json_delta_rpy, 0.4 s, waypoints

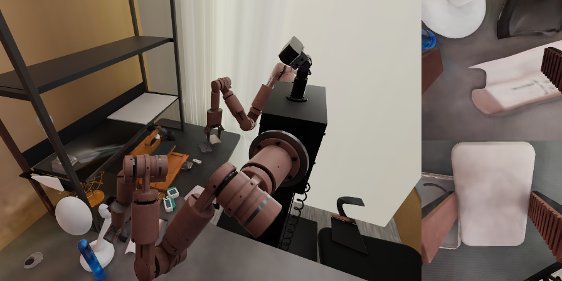R 358 -288 36, 3 1 -100, -68 -73 -2, 60. L 394 441 111, 31 0 -95, 1 -100 0, 81. Camera -43 740 778, 31 -76 -56, -93 -38 0

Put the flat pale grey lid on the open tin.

{"right": {"position": {"x": 23.9, "y": 46.6, "z": 0.3}, "rotation": {"roll": -0.1, "pitch": 0.5, "yaw": -4.7}, "grip": 0.66}, "left": {"position": {"x": -1.6, "y": 0.0, "z": -2.1}, "rotation": {"roll": 0.0, "pitch": 0.1, "yaw": 0.0}}}
